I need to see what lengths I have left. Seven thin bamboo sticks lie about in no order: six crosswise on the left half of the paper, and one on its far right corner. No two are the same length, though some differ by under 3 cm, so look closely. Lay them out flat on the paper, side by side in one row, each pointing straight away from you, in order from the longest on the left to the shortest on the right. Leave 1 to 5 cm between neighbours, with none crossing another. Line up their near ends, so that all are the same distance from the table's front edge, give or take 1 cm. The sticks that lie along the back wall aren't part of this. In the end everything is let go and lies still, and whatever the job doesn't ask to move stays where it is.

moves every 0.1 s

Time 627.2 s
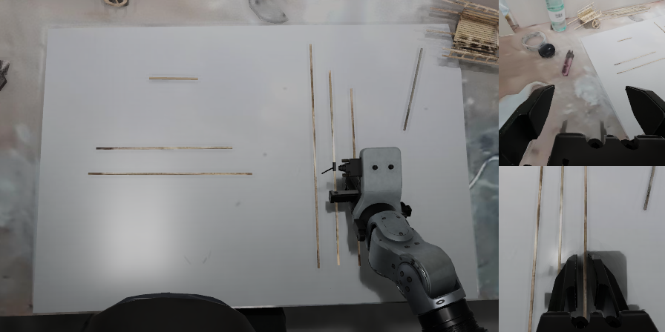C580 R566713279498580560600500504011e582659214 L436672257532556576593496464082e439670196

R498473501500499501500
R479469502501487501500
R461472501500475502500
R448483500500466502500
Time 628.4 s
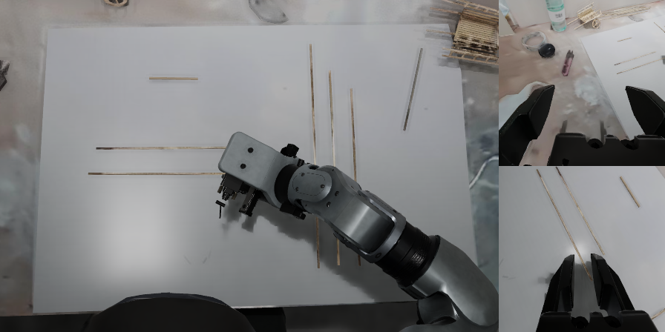C580 R517703278442579522537502593018e575656240 L436672257532556576593496464082e439670196

R449506498500462498500
R460506498500469498500
R470505500501476498500
R486502502501487499500
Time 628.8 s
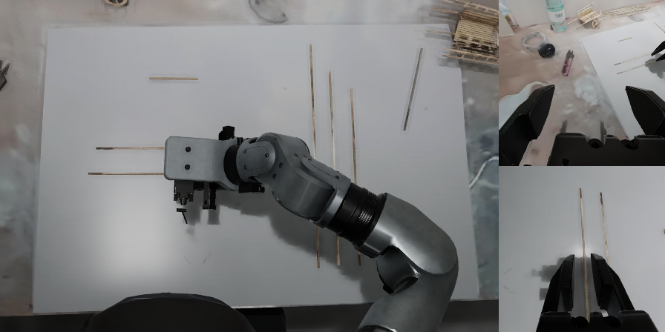C580 R503705277439579499502503600018e565657250 L436672257532556576593496464082e439670196

R494499504501494499500
R499497504
R498496505
R498495505
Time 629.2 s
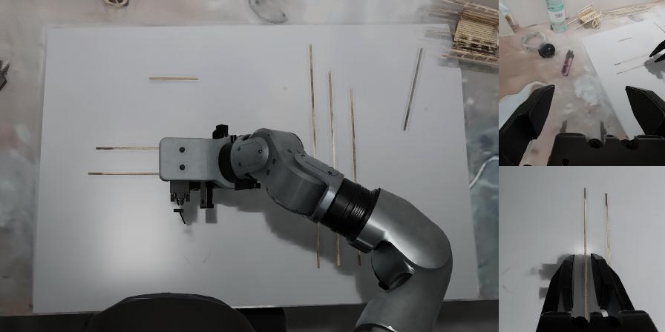C580 R502706277440580497498503600018e564656251 L436672257532556576593496464082e439670196

R498495505
R498496504
R499497503
R499498502
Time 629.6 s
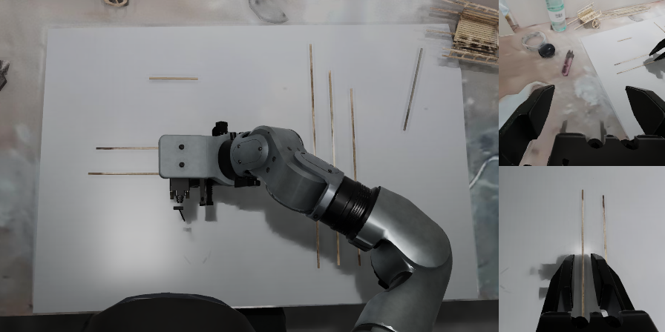C580 R502705278440580497498502600018e564656252 L436672257532556576593496464082e439670196

R499498501
hold
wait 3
R500507500
R500514500
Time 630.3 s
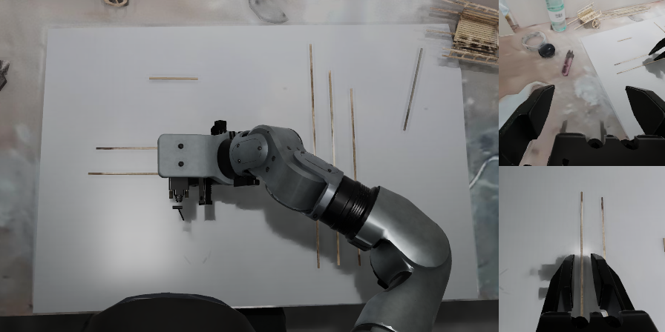C580 R502705278439579497498502600018e563657252 L436672257532556576593496464082e439670196

R500521500
R502524500
R502521500
R502518500
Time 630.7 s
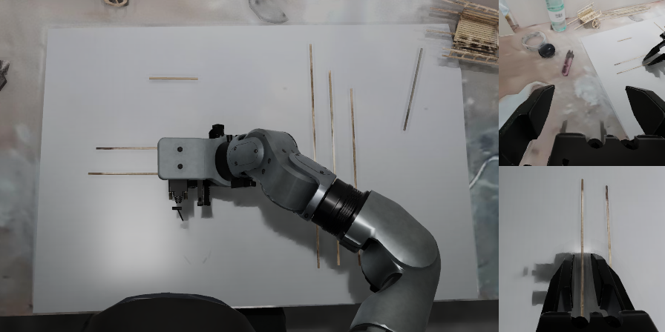C580 R502712278439579497498502600018e562660251 L436672257532556576593496464082e439670196

R501515499
R501513499
R502509499500500500483
R503508498499500499483
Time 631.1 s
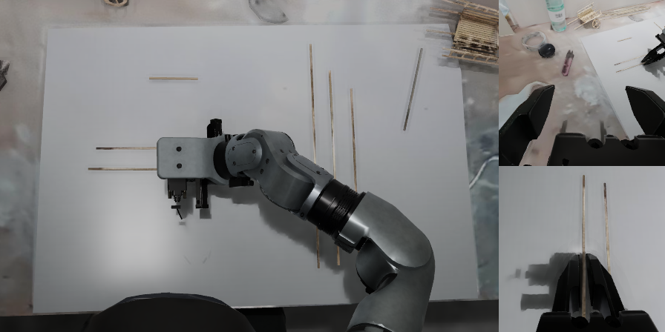C580 R501714279438578498497500600004e561661250 L436672257532556576593496464082e439670196

R504508495498500498494
R504508495
R504507495
R504507495
R504496495
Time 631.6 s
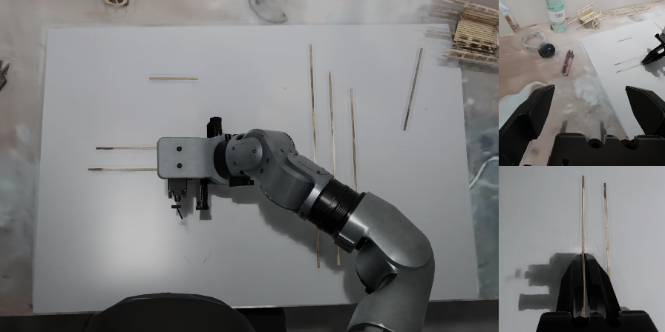C580 R501714279438579498497500600002e561660251 L436672257532556576593496464082e439670196

R503484495
R502474496
R497465498
R495474499
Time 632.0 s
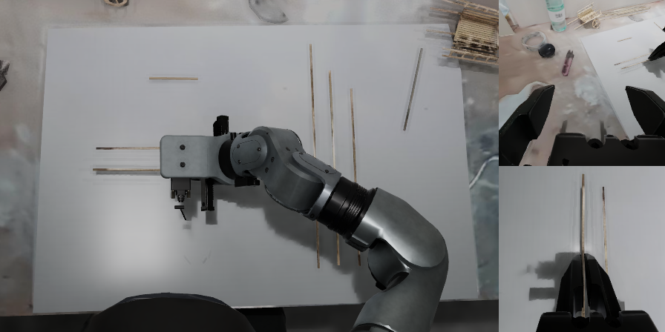C580 R503707278441581498498501600002e563657251 L436672257532556576593496464082e439670196

R495486499
R496493500
R497494501
R496494501
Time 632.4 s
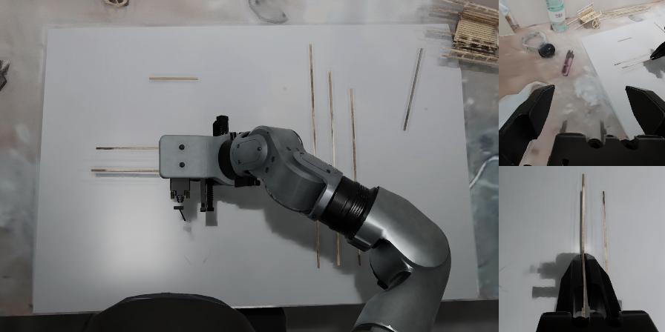C580 R503706278441581497498502600002e563656252 L436672257532556576593496464082e439670196

R496494501
R497495501
R499497501
hold
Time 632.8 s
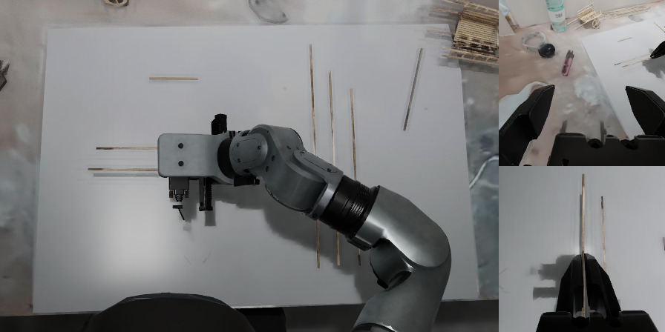C580 R502705278440580497498502600002e564656251 L436672257532556576593496464082e439670196

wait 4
R511500500500508500499
R523499499500515500499
R540498498500525500499
R550496497501532501499
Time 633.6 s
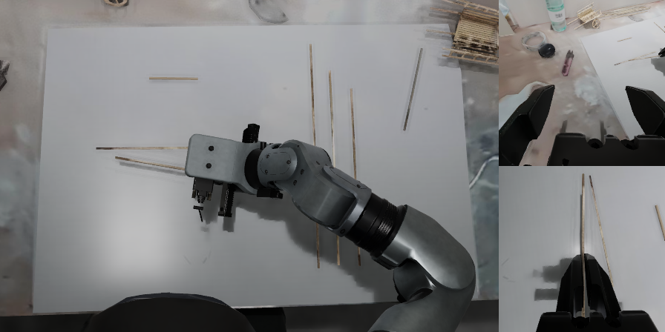C580 R513705277441580510520503598002e571656244 L436672257532556576593496464082e439670196

R556495497501536501499
R555493498501537501499
R555491501502537501499
R557492501502538501499
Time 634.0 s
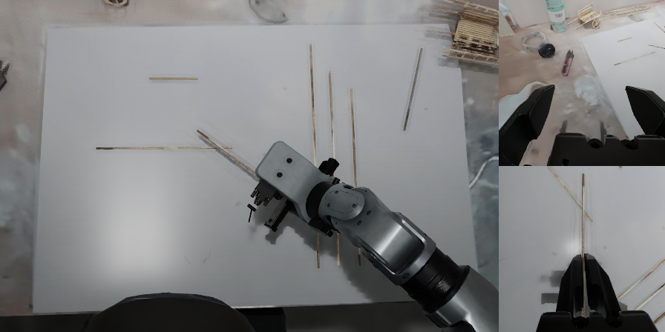C580 R535705275453581535562502578002e582652228 L436672257532556576593496464082e439670196

R557491503503538501499
R557491503503538501499
R559492504503538501499
R561492504502539501499
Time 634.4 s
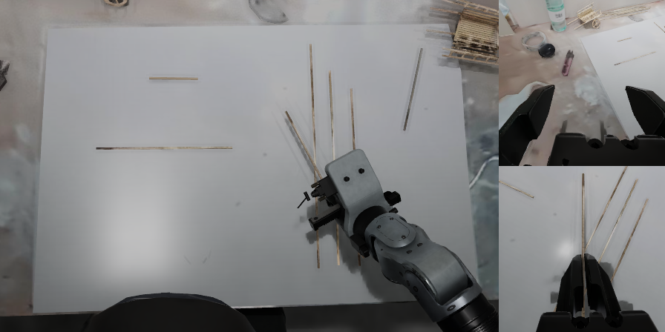C580 R556704275474581553591502542002e586648215 L436672257532556576593496464082e439670196

R561499504502538500499
R559505503502536500499
R540517501501524499499
R523526499499513499499
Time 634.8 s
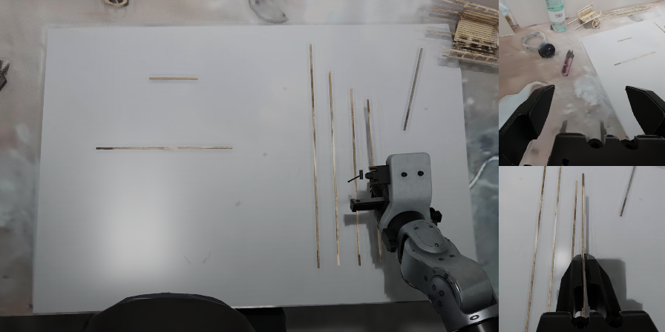C580 R571706277494579562600503506002e585649210 L436672257532556576593496464082e439670196

R510528496498504498499
R508527493497502497499
R505518493498500497499
R504510493
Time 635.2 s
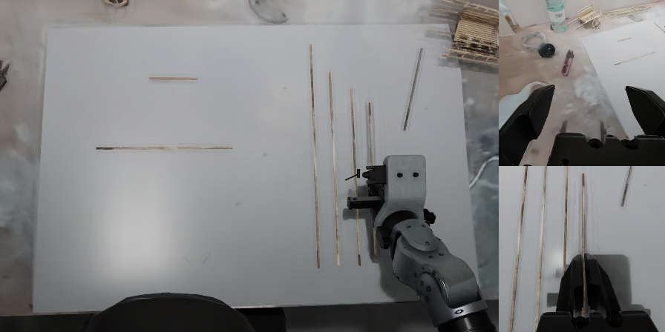C580 R573712277497579562600502503002e584654211 L436672257532556576593496464082e439670196

R504506493
R503505494
R503505494
R503505494
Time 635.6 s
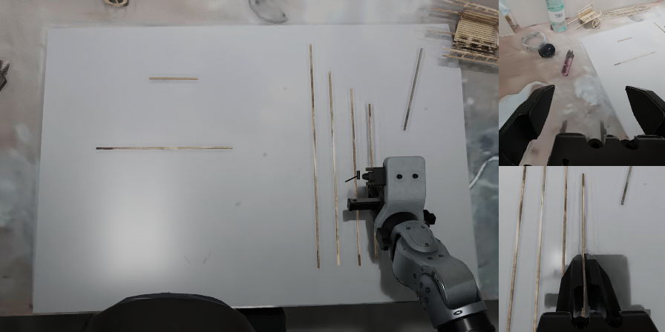C580 R573713277497579561600501503002e584654210 L436672257532556576593496464082e439670196

R503504495
R502502497
R501501498
hold
